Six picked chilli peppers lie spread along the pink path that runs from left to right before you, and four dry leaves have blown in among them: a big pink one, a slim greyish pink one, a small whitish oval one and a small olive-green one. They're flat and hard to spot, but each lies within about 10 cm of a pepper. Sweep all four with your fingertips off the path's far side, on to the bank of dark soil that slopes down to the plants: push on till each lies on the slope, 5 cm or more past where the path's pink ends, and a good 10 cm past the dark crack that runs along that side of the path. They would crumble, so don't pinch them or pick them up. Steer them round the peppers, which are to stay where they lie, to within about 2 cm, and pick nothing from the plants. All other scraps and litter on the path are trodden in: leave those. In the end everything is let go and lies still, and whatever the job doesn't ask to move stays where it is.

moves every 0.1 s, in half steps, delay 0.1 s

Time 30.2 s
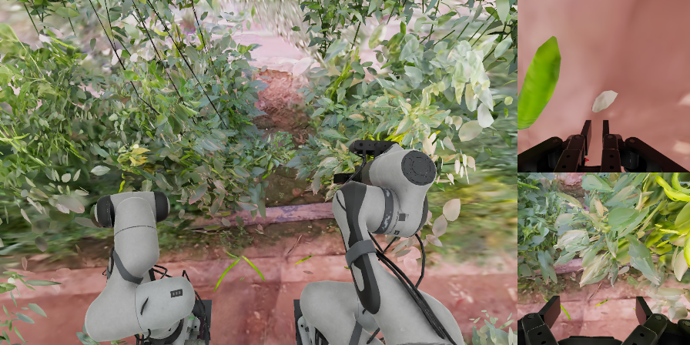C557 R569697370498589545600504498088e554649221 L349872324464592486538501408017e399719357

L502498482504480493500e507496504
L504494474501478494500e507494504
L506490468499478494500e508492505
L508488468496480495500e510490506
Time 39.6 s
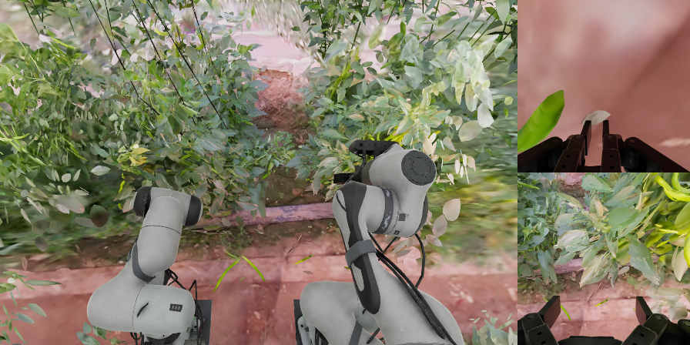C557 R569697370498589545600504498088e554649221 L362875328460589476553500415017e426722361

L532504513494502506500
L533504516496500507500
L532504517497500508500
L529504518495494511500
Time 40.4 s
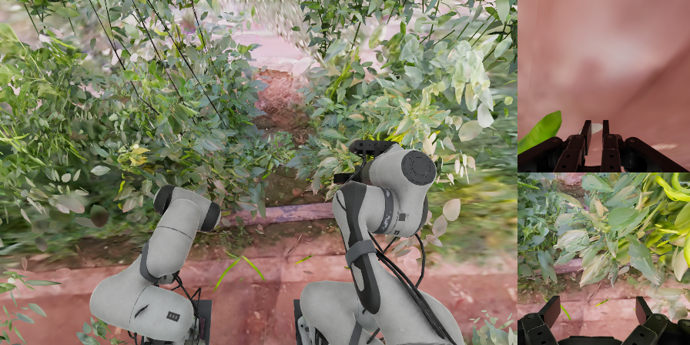C557 R569697370498589545600504498088e554649221 L370875330456584467557497418017e441723359

L480492502510514495500
L500500500500500500500
L500500500500500500500
L516504508
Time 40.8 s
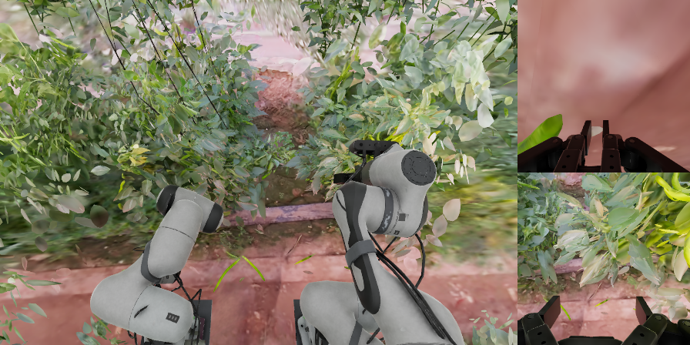C557 R569697370498589545600504498088e554649221 L369875330456584468557498418017e443723359

L516504512
L516504512
L513504510
L510504511
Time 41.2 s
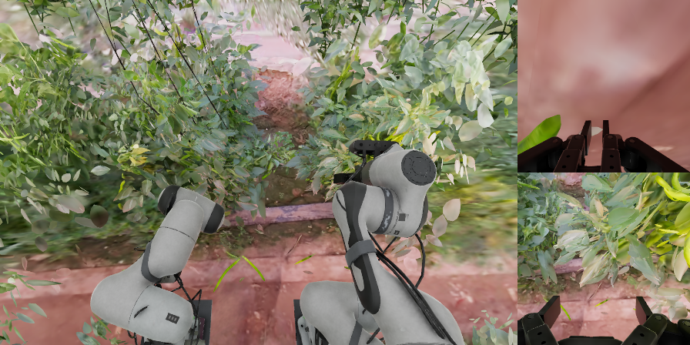C557 R569697370498589545600504498088e554649221 L370875330456584467557498418017e444723359

L510504511
L510504511
L510504511
L508504510
L508504510
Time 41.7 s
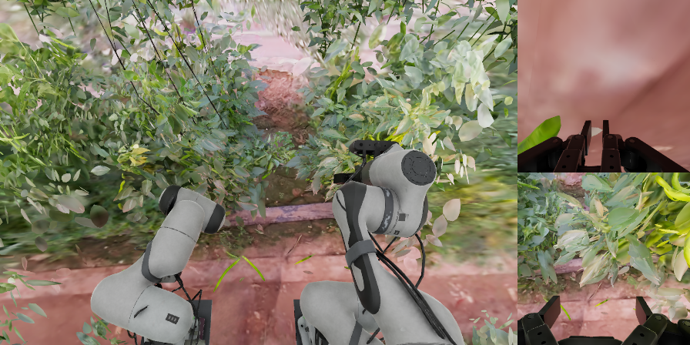C557 R569697370498589545600504498088e554649221 L371875331456583467556497418017e445723358

L506504509
L506504509
L505504508
L505504508
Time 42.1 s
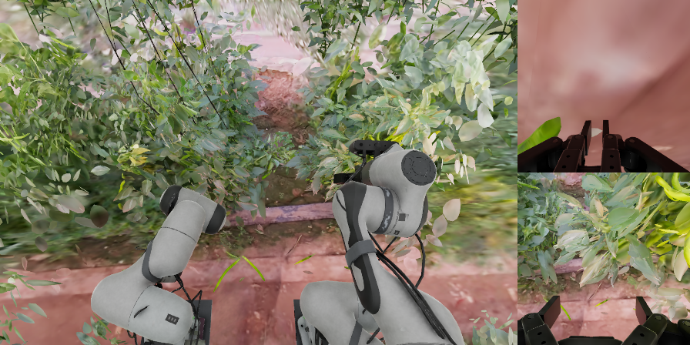C557 R569697370498589545600504498088e554649221 L371875331456583467556497417017e445723358

L505504508
L501486506
L500468504
L500468504
L497468501
L493468496
L492470490
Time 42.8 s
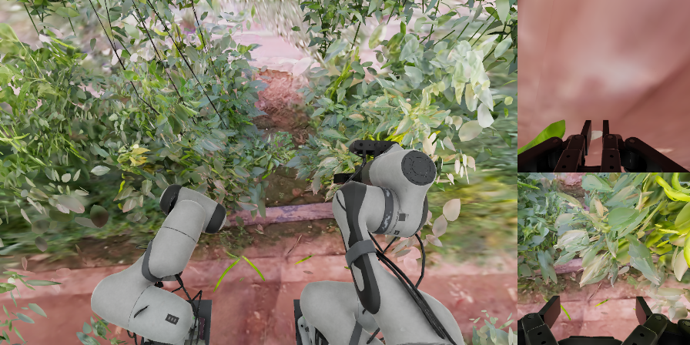C557 R569697370498589545600504498088e554649221 L372875333456584468556498417017e446722359

L491470488
L491470488
L490472489
L492476495
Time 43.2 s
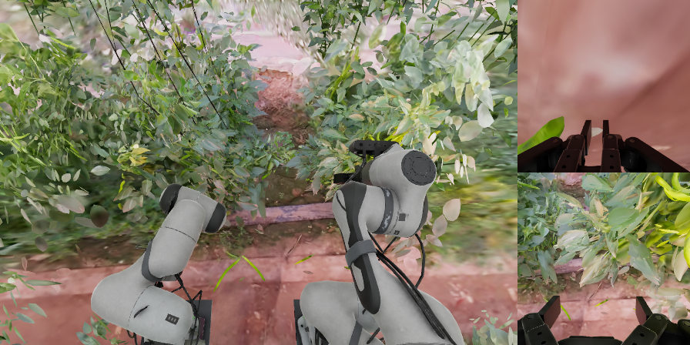C557 R569697370498589545600504498088e554649221 L372873331456584467557497418017e446721359

L493484500
L493492503
L496500502
L496504502
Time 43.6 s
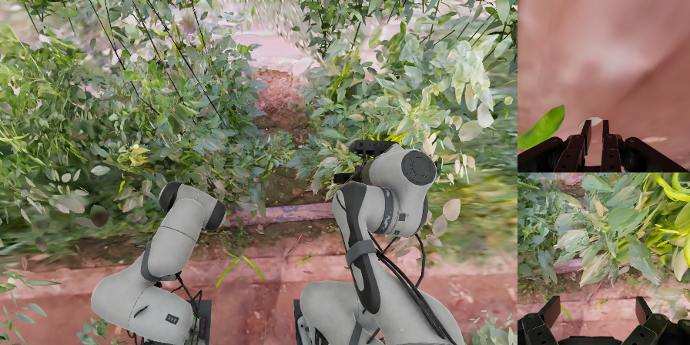C557 R569697370498589545600504498088e554649221 L371870331456583467557498418017e446719359

L497506501
L497506501
L497506501
L497506501
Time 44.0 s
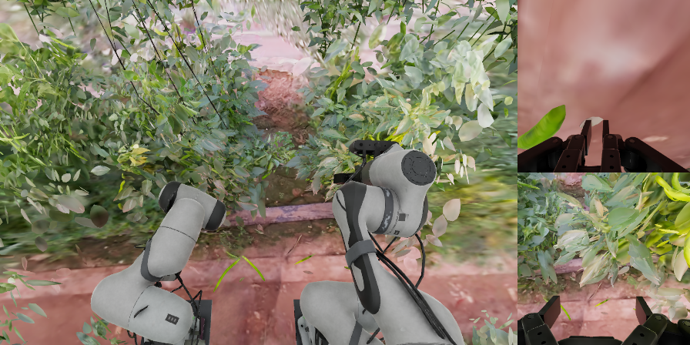C557 R569697370498589545600504498088e554649221 L371871331456583467557497418017e445718359

L497506501
L499506502
L499506502
L499506502
L480504497e479506503
L443500486504502498500e434508511
L410494470508502498500e389510516
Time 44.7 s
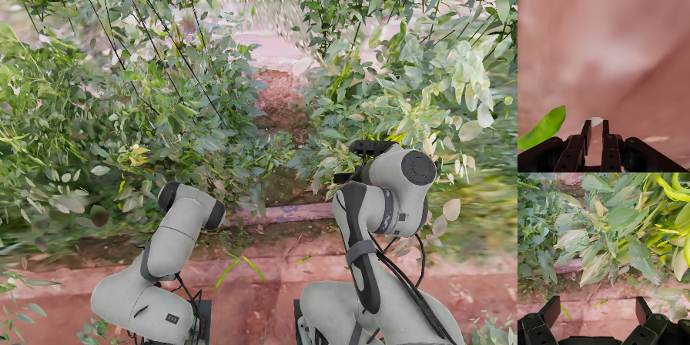C557 R569697370498589545600504498088e554649221 L369871332456584468555497416017e441719360

L406490458509500496500e381508513
L436492463505498496500e410504508
L468494475
L494494494
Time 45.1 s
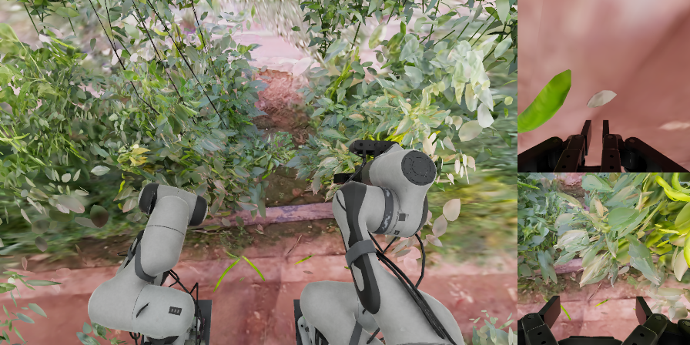C557 R569697370498589545600504498088e554649221 L357871326458586471557500418017e429720361

L508494505
L509494508
L510494506
L508494503
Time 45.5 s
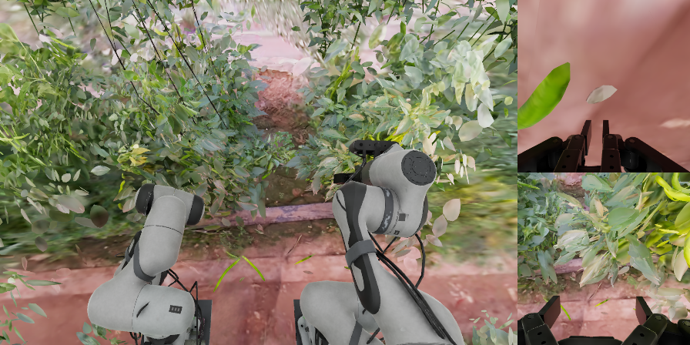C557 R569697370498589545600504498088e554649221 L357871327458586472556500417017e427720361

L506494499
L503494495
L500494493
L500494493
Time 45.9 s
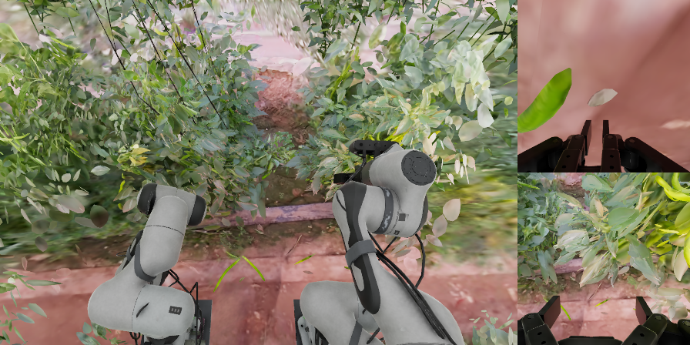C557 R569697370498589545600504498088e554649221 L358871327457586472555500416017e429720361

L499494497
L500496500
hold
hold
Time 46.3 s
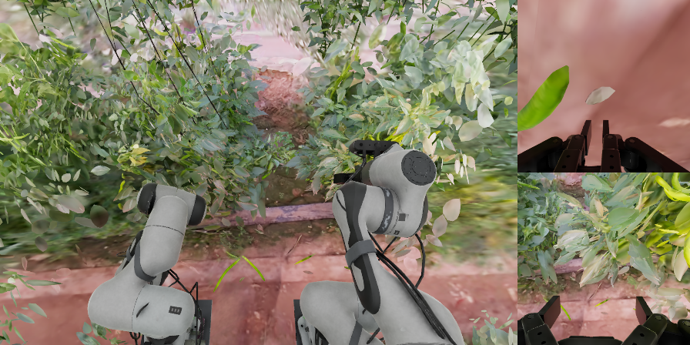C557 R569697370498589545600504498088e554649221 L358870327457586472555500416017e429720361

hold
hold
hold
hold
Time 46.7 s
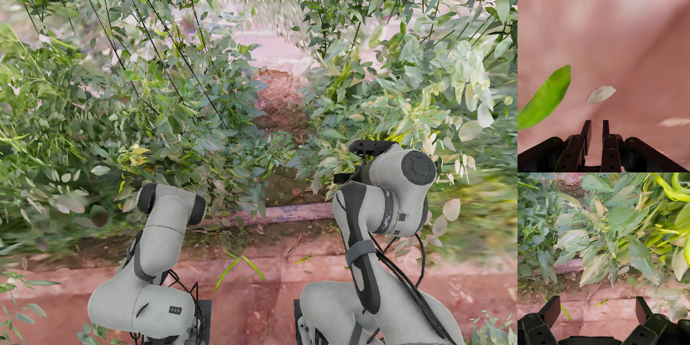C557 R569697370498589545600504498088e554649221 L358870327457586471555500417017e429720362

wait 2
L500510496
L501518491500498500500
L500522488
L499526487
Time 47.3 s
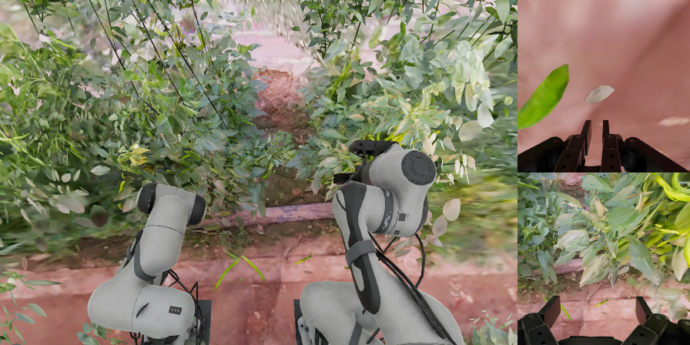C557 R569697370498589545600504498088e554649221 L358870326458585470556499417017e429720361

L496528491
L494532494
L494532499
L493532500
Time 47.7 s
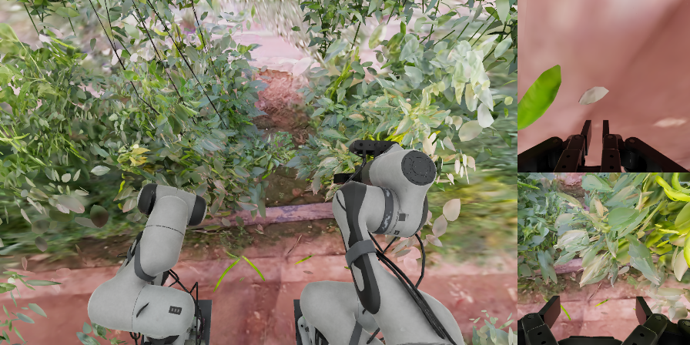C557 R569697370498589545600504498088e554649221 L358871325458585470556498417017e429721361

L493530500
L493530500
L494528501
L494526501
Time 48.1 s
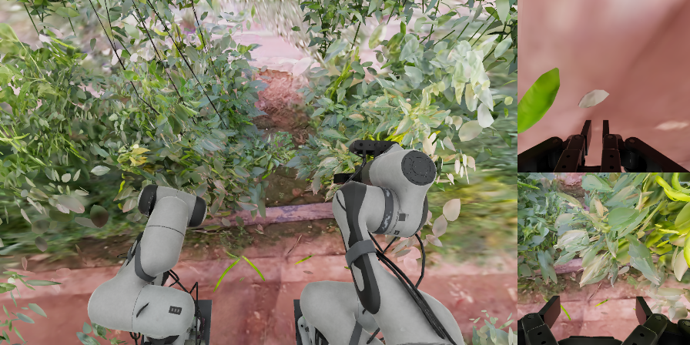C557 R569697370498589545600504498088e554649221 L358872325458585470556498417017e429722361

L494526501
L494524499
L494524499
L494522499
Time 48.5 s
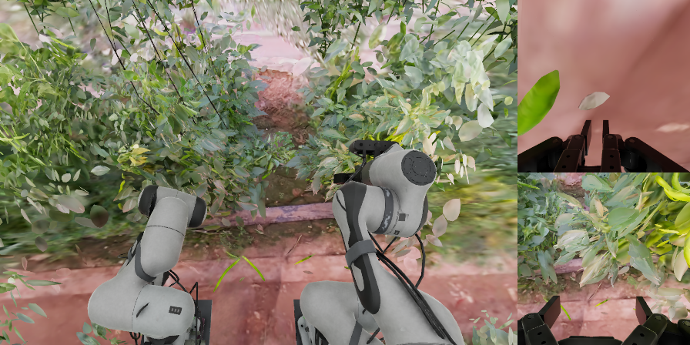C557 R569697370498589545600504498088e554649221 L358873325458585470556498417017e429723361

L496522500
L496522500
L496522500
L496518500
L496514500
L497508501
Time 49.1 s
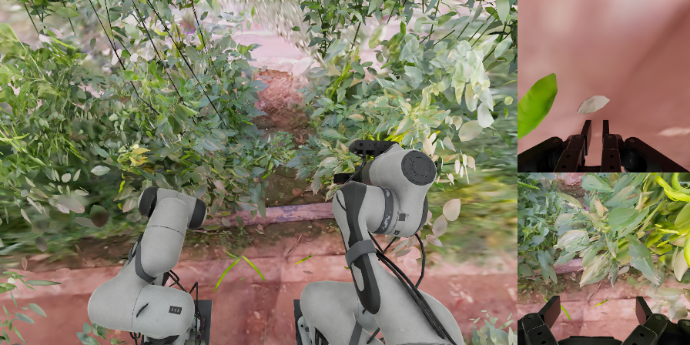C557 R569697370498589545600504498088e554649221 L358875324458585470556498417017e428724360

L499502502
L498502503
L498502503
L500502504
